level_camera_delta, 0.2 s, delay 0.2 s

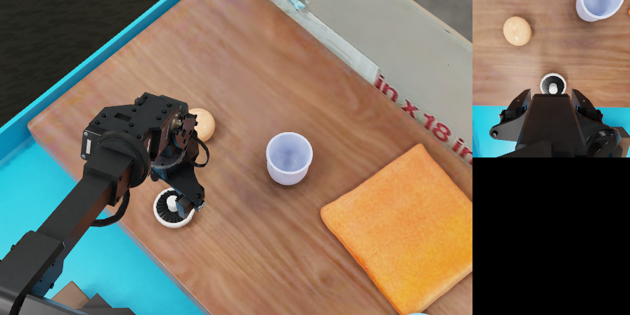R -71 770 313, 0 100 0, 71 0 -70, 56. Camera 840, 0 91 41, 100 0 0

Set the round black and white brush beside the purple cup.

R499503497499500500500
